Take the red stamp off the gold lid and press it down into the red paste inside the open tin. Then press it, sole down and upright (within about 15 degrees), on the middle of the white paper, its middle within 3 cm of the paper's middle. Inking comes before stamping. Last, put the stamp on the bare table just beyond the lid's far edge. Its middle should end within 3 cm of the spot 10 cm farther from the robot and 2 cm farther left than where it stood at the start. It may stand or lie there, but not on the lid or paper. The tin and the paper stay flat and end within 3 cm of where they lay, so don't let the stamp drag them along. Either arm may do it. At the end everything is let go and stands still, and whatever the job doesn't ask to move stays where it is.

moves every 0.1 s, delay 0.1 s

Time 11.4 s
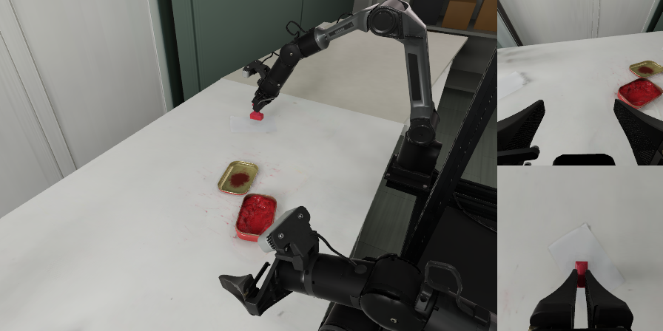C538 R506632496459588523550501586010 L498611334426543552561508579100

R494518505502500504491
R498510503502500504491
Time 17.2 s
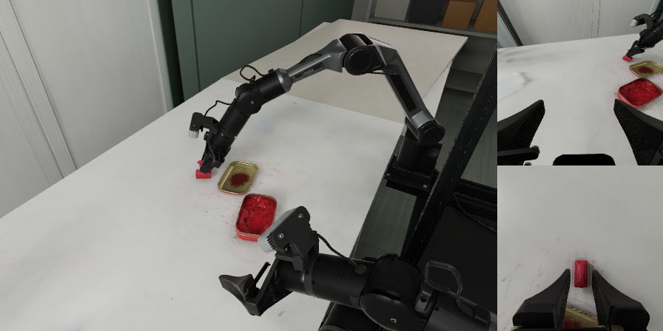C538 R469638430450586497496502600030 L498611334426543552561508579100

R511480500500500500517
R519464501500500500525
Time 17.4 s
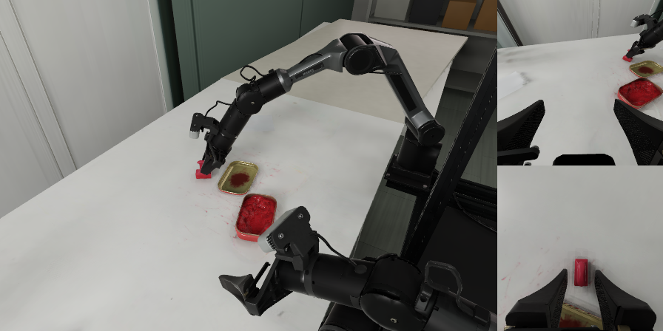C538 R471638430450587497496502600046 L498611334426543552561508579100

R524450501500500501517
R524451501500500501515
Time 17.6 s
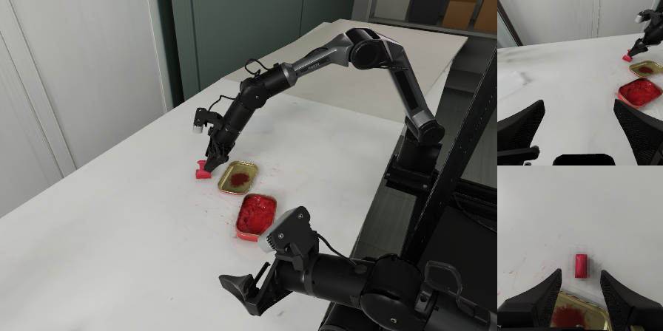C538 R474631430450586497496502600062 L498611334426543552561508579100

R522458501500500500508
R515475500
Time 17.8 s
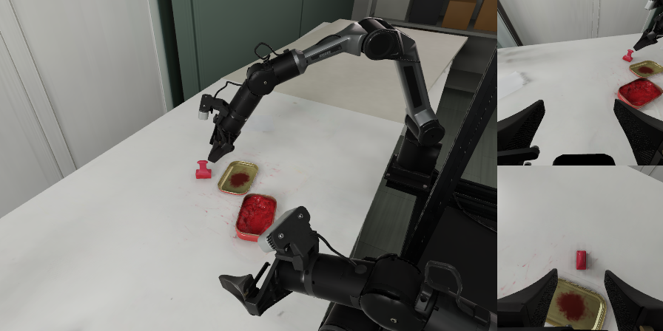C538 R477623430448586496496502600069 L498611334426543552561508579100

R509488500
R505496500
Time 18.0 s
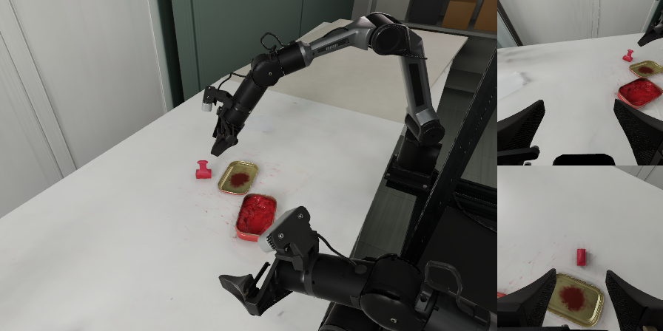C538 R478621430449586497496502600070 L498611334426543552561508579100

R504497500
R503497500
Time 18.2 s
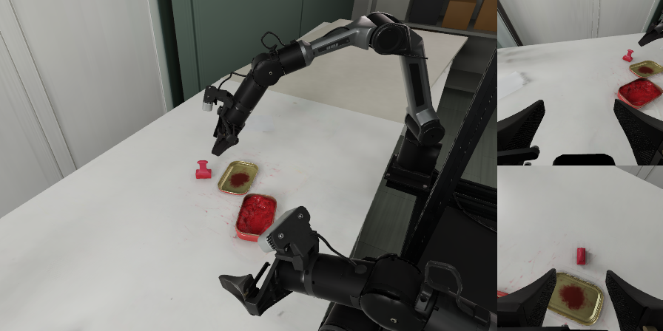C538 R478621430449586497496502600070 L498611334426543552561508579100

R503497500
R502496500
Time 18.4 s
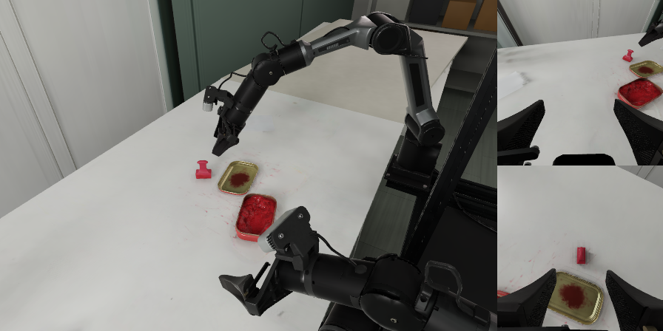C538 R479621430450586497496502600070 L498611334426543552561508579100

R501497500
R501498500
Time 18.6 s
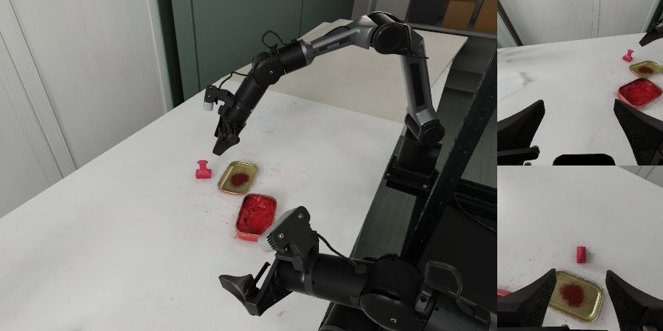C538 R479620430450586497496502600070 L498611334426543552561508579100

hold
hold
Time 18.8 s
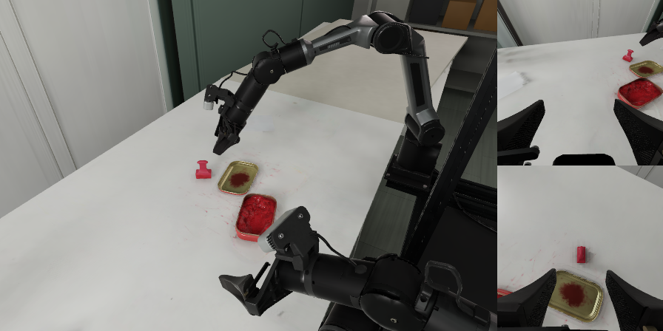C538 R479620430450586497496502600070 L498611334426543552561508579100

hold
hold
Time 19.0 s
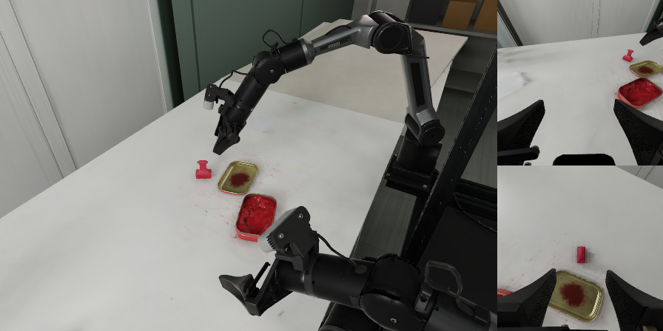C538 R479620430449586497496502600070 L498611334426543552561508579100

hold
hold
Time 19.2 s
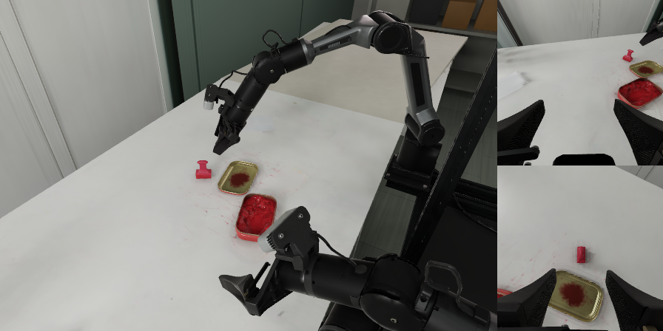C538 R479620430450586497496502600070 L498611334426543552561508579100

hold
hold
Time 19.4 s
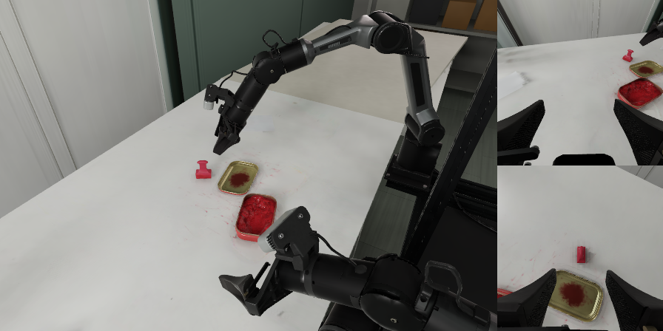C538 R479620430450586497496502600070 L498611334426543552561508579100

hold
hold
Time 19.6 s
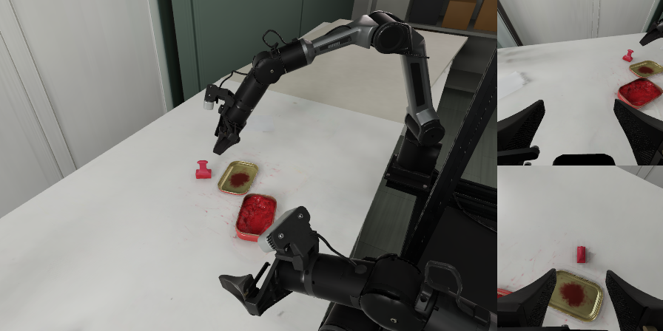C538 R479620430450586497496502600070 L498611334426543552561508579100

hold
hold
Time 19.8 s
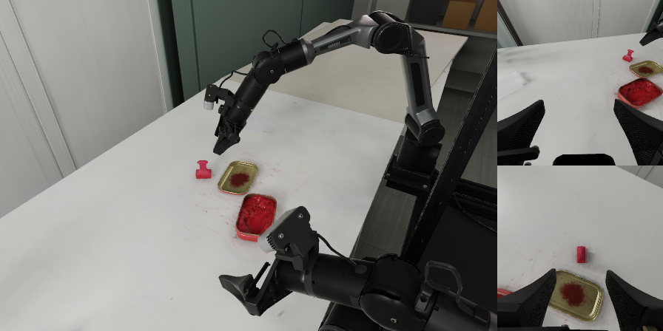C538 R479620430450586497496502600070 L498611334426543552561508579100

hold
hold
